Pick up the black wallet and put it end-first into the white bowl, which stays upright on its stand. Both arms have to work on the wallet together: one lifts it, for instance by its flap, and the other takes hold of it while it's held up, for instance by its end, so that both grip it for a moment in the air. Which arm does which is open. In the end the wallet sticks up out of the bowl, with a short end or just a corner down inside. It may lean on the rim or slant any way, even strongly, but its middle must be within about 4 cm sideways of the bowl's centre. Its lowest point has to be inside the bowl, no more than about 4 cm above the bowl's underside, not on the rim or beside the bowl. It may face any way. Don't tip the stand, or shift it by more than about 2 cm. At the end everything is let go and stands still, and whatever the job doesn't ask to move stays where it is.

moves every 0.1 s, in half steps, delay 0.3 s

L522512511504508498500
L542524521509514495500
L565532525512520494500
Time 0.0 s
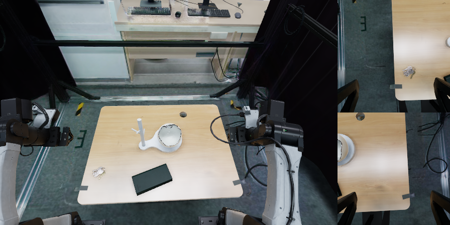C552 R576649334501588548600498502099 L396649331499589546600499503098

L578530520515522490500
L583528517517524489500
L583530513516524487500
L586532509513524486500
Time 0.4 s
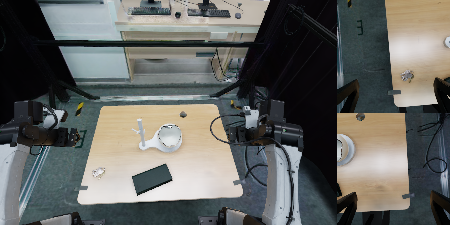C552 R576649334501588548600498502099 L403656336504587550600499494098

L586532505512524485500
L587534502512524485500
L587534498512524485500
L585534494510524486500
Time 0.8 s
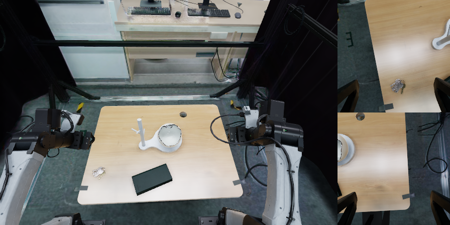C552 R576649334501588548600498502099 L416663339514582555598496481098

L585534490510524484500
L583536486508524485500
L584536483508524485500
L582536480508524485500
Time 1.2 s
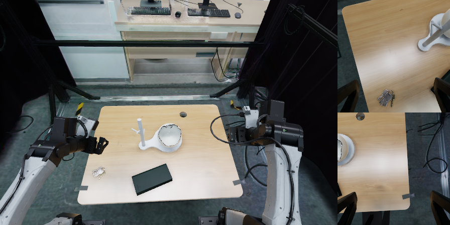C552 R576649334501588548600498502099 L428671340526577558595492468098

L582536475508524485500
L580534472508522485500
L578534468505522484500
L576536465505522484500
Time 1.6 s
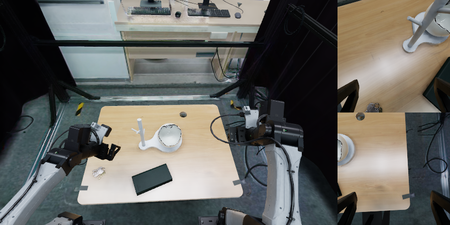C552 R576649334501588548600498502099 L441679339537573557589489456098

L575538466503522485500
L574538459503522485500
L573540458502522486500
L570544457500522487500
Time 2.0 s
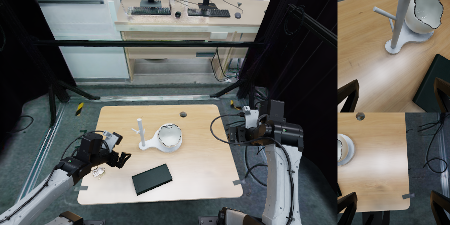C552 R576649334501588548600498502099 L453687335548568556583486446098

L569548455498522488500
L568550453498522488500
L564550451497520490500
L560550455495518491500
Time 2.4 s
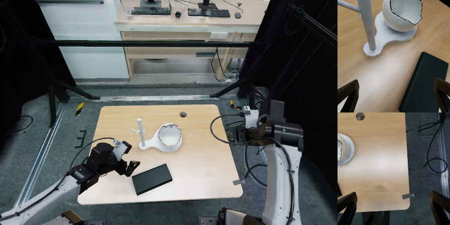C552 R576649334501588548600498502099 L464694329559562552575483436098

L555546462496514493500
L545540470497510495500
L536534474497508495500
L521520484
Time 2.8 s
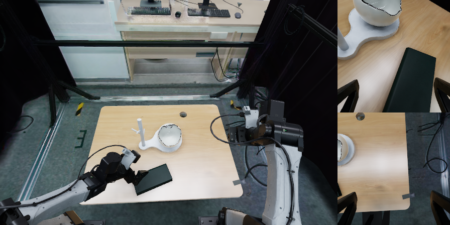C552 R576649334501588548600498502099 L474702323567558546567480428098

L517518489
L519514493
L520514494
L517514493
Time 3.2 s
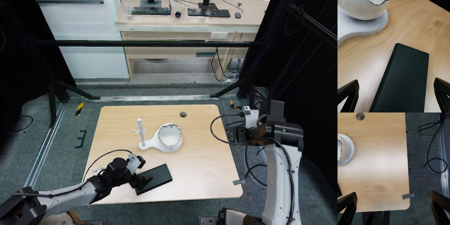C552 R576649334501588548600498502099 L479707320570557543563478426098

L513512495499500498500
L514512497
L514514497
L515512494
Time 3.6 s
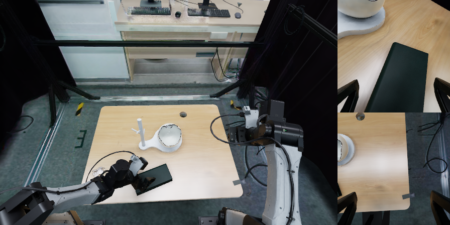C552 R576649334501588548600498502099 L481709319571557542563477426098

L512506496
L508500498
L506498499
L506496499
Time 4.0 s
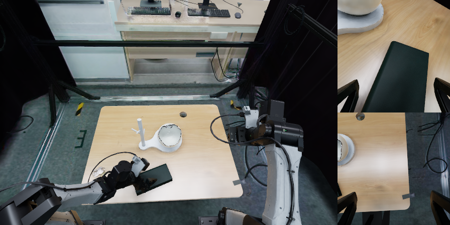C552 R576649334501588548600498502099 L483711319571557542563477426098

L506496499
L506496499
L506496499
L506496499
L506498499
L504498500
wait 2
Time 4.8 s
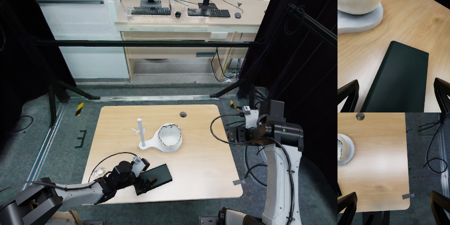C552 R576649334501588548600498502099 L483711319571557542563477426098

hold
L497508495497502504500
L492518489493504508500
L484530483490502514500
L482532482490500514500
L485528481491506514500
L485528476494512514500
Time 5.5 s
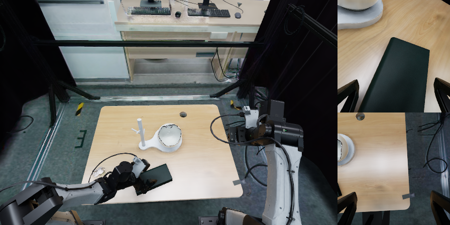C552 R576649334501588548600498502099 L482714317568561540564476427098

L492522472501524515500
L498516470507534514500
L499514469513542516500
L498514470516544517500
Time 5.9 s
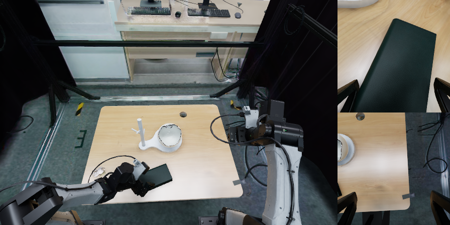C552 R576649334501588548600498502099 L479719314564568535564478426098

L500510473511536512500
L499510476507530510500
L497510477505526509500
L497512477505524509500
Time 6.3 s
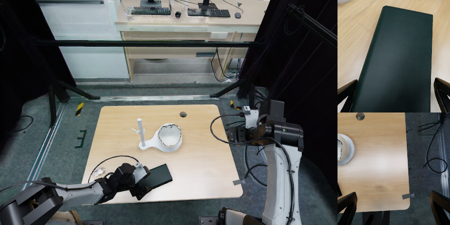C552 R576649334501588548600498502099 L478721312562572531552491415098

L496510479505524509500
L494512480505522509500
L496508484502518508500
L497506486500512504500
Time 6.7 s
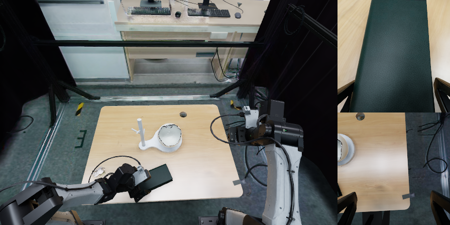C552 R576649334501588548600498502099 L477722310561574528546496411098

L500504487496510502500
L500504487496508500500
L500504487496508500500
L500504487496508500500
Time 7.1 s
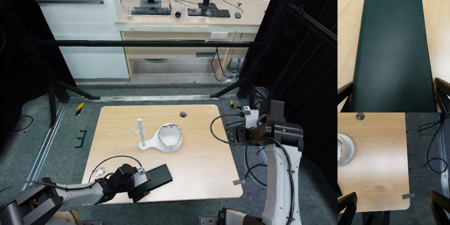C552 R576649334501588548600498502099 L476723310560575527541500409098

L500504487496506500500
L500504487496506500500
L499504489496506500500
L499504489496506500500
R488508502499494507500 L499504489496506500479
R477514503498488514500 L499504489496506500480
R457522504499480523500 L500492496498502501487
R443524507501472531500 L499480503500498500488
R435522509503470537500 L511452512509496495488
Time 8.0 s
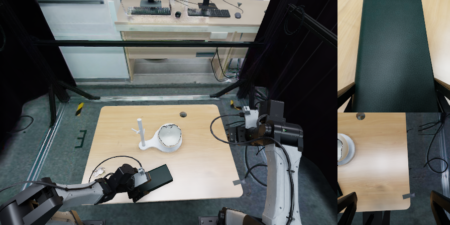C552 R575650334499588547600500503099 L476723309561575526540500408090

R431516511506468542500 L524428524516494492490
R432510508508470541500 L543414539527490483490
R434504507509470543500 L564398557536486474490
R446500505509476534500 L557410554533486476490
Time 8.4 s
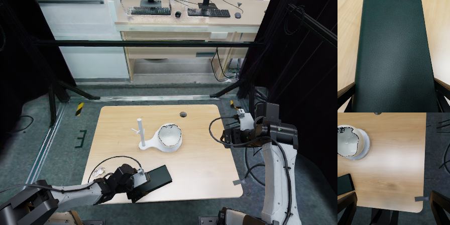C552 R567655334479588543598516514099 L475722308558577526540500408090

R445496506511476535500 L557414554532484474490
R439496505511476539500 L564416553534480471490
R434496503514476544500 L569416550534478466490
R430492500516476548500 L564424545531476468490
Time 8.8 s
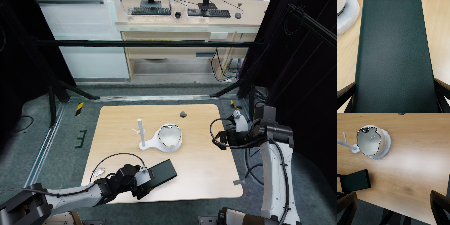C552 R559657335459581542591533525099 L483712313565566539543510410090

R429486494516476548500 L557428540527474466490
R426478489519476549500 L555426537525474462490
R425474485520476551500 L549428529522474459490
R420476481518476552500 L542432523519472459490
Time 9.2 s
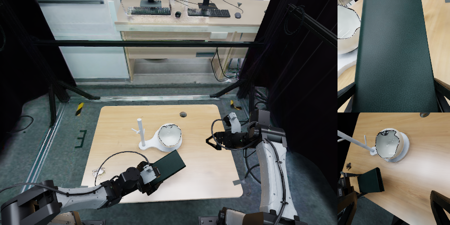C552 R550660336439569539579551534099 L494703318571546553551517416090

R422482475513480547500 L532440517514474461490
R431484471507484539500 L521448514509476466490
R441484470503486532500 L516452514507480469490
R453484475500488527500 L514456513507484474490
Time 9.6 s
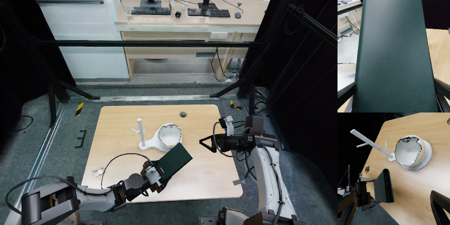C552 R541661336423550539564561547099 L502695319573524563562515423090

R462488479499492521500 L511462512504486478490
R467490481499494516500 L510462511505488479490
R471490479499494512500 L511462508505490479490
R474490480499494512500 L511464508503490480490
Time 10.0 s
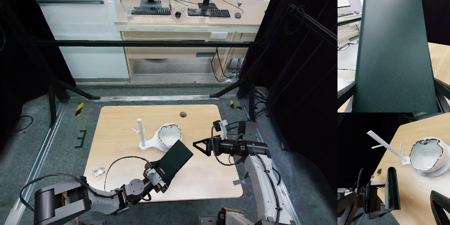C552 R534661334416540537554567551099 L504693319571515568568511427090

R479490486500496509500 L511468508503492485490
R479492486500496509500 L509470509502494487490
R478492484500496509500 L509468509502494487490
R481492485499496507500 L509468509502494487490
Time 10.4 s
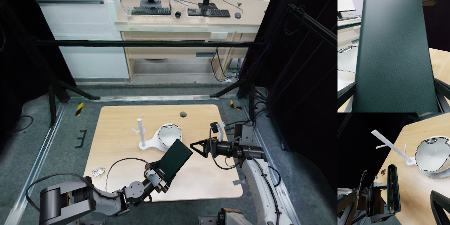C552 R531662333414537536551569551099 L504691318570511570570508429090

R486488487500496504500 L509468509502496487490
R490488489 L509468509502496487490
R491488491504496503500 L509470509502496487490
R491488491504496503500 L509470509503496489490
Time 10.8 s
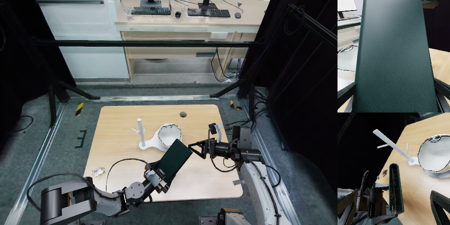C552 R529662332413536535550571550099 L504691318570510571571508430090

R491488491504496503500 L509472509503496489490
R491488491504496503500 L509472509503496489490
R493488490504496503500 L509472509502496490490
R494488492 L509472509502496490490
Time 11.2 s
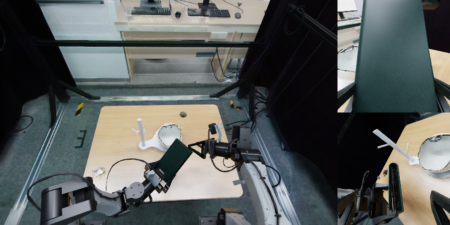C552 R529662332413536535549571550099 L504691318569510571571508430090

R495490494 L509470509502496490490
R495490494 L509470509503496489490
R495490494 L509470509503496489490
R495490494 L509470509503498489490
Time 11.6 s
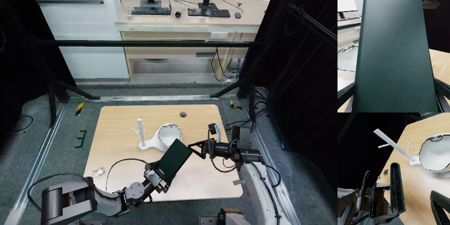C552 R529662332413535535549571551099 L504691319569510571571508430090

R495490494 L511470508503498489490
R495492496 L511470508503498489490
R496494497 L511470508502498490490
R499496498 L511470508502498490490
L511470508503498489490
L511468508503498489490
L511468508503498489490
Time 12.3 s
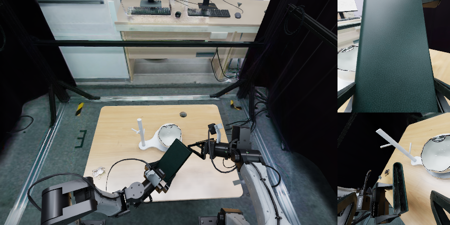C552 R528661331413534534548571552099 L504691319569510571571508430090

L509470509503498489490
L509470509503498489490
L511470508503498489490
L511470508502498490490
L511470508503498489490
R487516500501500502495 L511470508503498489490
R472532499501500502495 L511470508503498489490
R462548493495502503494 L511470508502498490490
R465554493487506500494 L511470508502498490490
R478546498484510499494 L511470508503498489490
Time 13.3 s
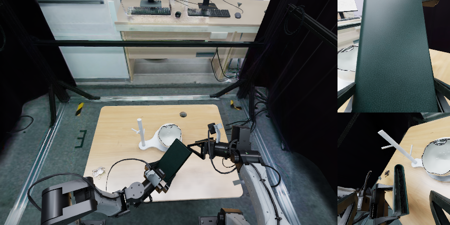C552 R526661331411531534546568557094 L504691319569510571571508430090

R483540502486510498494 L511468508503498489490
R487534505488510499494 L511468508503498489490
R486532503490510498494 L511470508503498489490
R491528505489510497494 L511470508503498489490
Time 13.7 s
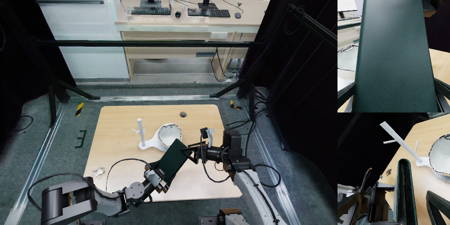C552 R520667329410530533544569557086 L504691319569510571571508430090

R493524504491510496494 L511470508503498489490
R494524505494510497494 L511470508503498489490
R494524505496508497494 L511470508503498489490
R497522506494508497494 L508476507503498492490
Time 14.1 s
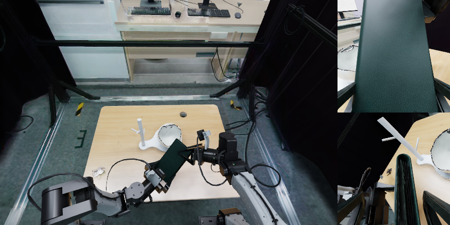C552 R517669329410530533544571555077 L504691319569510571571508430090

R497522506494508497494 L503486505
R498520505496508497494 L500494504
R499520507496508497494 L499494503
R501516506494508497494 L499494503
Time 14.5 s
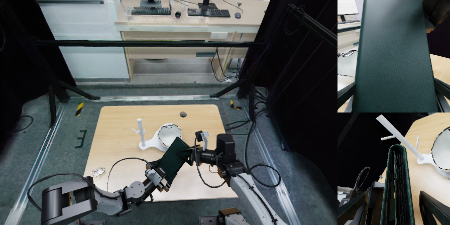C552 R516671328411530533544571555068 L505688319570506572571506430090

R504512507495506496494 L499494503
R504512507496506497494 L499494503
R504512507496506497494 L499494503
R504512507496506497494 L499494503
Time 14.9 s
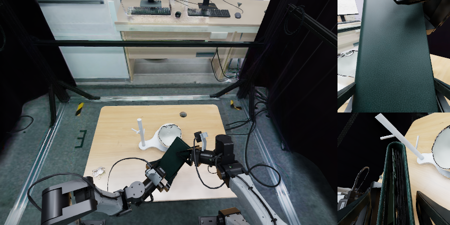C552 R515672328411530533544571554058 L505688319569506572571506430090

R504512507496506497494 L499494503
R504512507496506497494 L499496503
R504512507496506497494 L501496502
R504512507498506496494 L498496501
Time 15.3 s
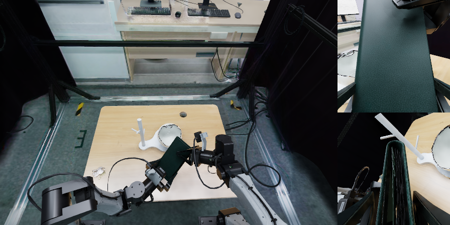C552 R515672328411530533544571554050 L505688319569506572572506431090

R503508505498504496494
R502506504499502498494
R501504502499502498494
R501504502499500498494
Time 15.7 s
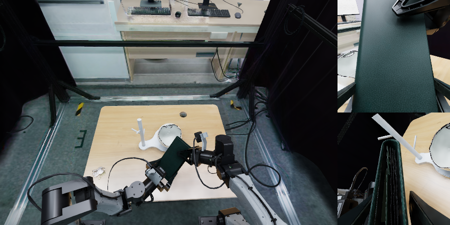C552 R516673329412532535546571552041 L505688319569506572572506431090

R501504502499500498494
R500502500499500498494
R500504500499500498494
R500502500499500498494
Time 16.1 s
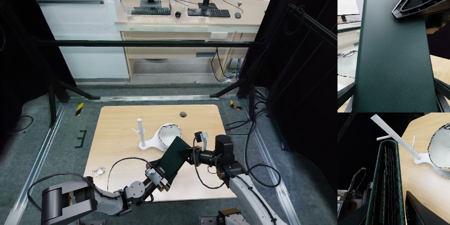C552 R516673329412532535547571552032 L505688319569506572572506431090

R500504500499500498494
R500502500500500500494
R500502500500500500494
R500504500499500498494
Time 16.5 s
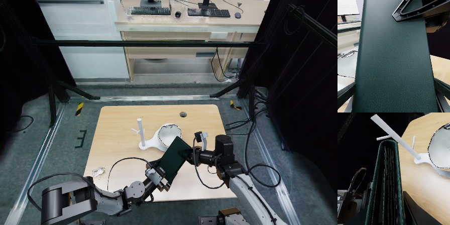C552 R516673329412532535547571552023 L505688319569506572572506431090

R500502500499500498494
R500504500499500498494
R500502500499500498494
R500504500499500498495
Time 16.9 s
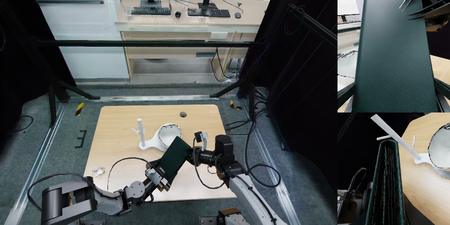C552 R516673329412532535547571552016 L505688320569506572572506431090

R502502504499500498485 L497496495500500500514
R504500507 L493494490500500500508
R507488521504496495490 L485490481500498500506
R507474535511494492490 L479502468
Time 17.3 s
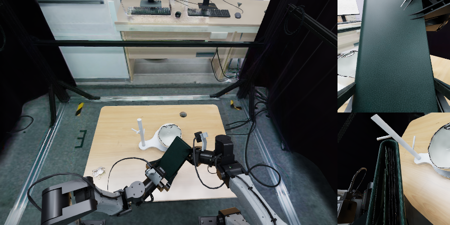C552 R516673329412532535547571553015 L505688319569506572572505431091

R503444553528486488490 L468518447497500508500
R500420565543480487490 L459526431497500511500
R499428555542480489490 L466530443497500511500
R495432550544478488490 L462534445496498509500
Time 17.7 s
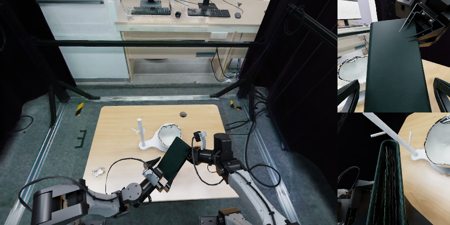C552 R516674332413537533549570551015 L503682315569501572572503431097

R491434548543474487490 L458544441497496511500
R493440542537478490490 L464542449497496511500
R489438544544474488490 L466538461498496510500
R487438548545472488490 L465536468497494508500
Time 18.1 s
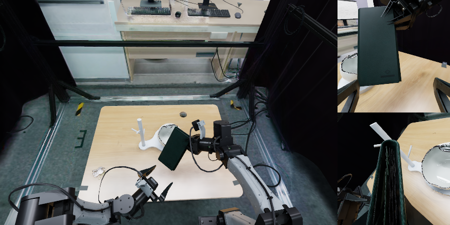C552 R515665342414540531549556567015 L497683303570502571571504429097

R484436556551468485490 L474536475498496510500
R481438555552466484490 L483530489498496510500
R479442551555464485490 L489526497498498510500
R478448548555464485490 L493526495498500510500
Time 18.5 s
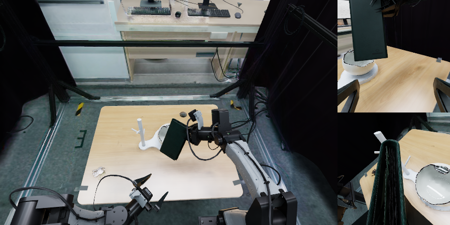C552 R514660349414542528546543578015 L494684298570502572572504430097

R480460531545470490490 L495526494498502510500
R480466526541472492490 L495530494499502512500
R481472524537474492490 L495530494499502512500
R479472525535474493490 L495530494499502512500
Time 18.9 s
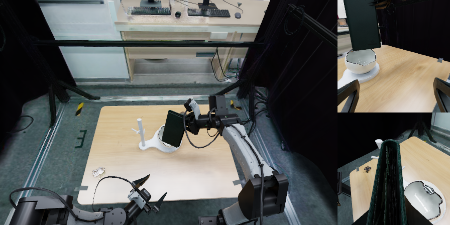C552 R512655357414545524537521590015 L493684299568502573573503432097

R484476517527480495490 L495528494499502512500
R487480514525482496490 L495528494499502512500
R487482514525482496490 L497524495498502510500
R486484516525482496490 L499522494500502509500
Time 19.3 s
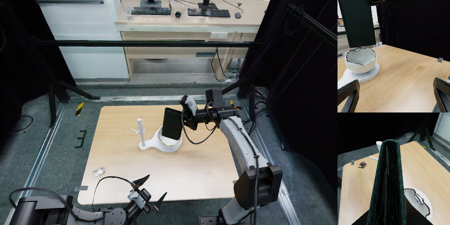C552 R510654360414546521527507596015 L493685299568502573573503432097

R485490515521484498490 L499522494499502507500
R489496513519486497490 L499522494499502507500
R489494508515488499490 L497524495498502510500
R492490506512490501490 L497526495498502510500
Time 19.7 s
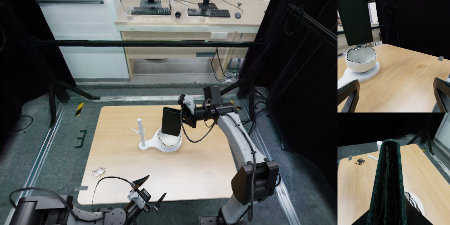C552 R509654362414547520522499598015 L493685299569502573573503431097

R493486504510492502490 L499524494498502510500
R493484504508494503490 L499522494500502509500
R493482504506494503490 L500522496500502509500
R493484504505496502490 L500522496500502509500
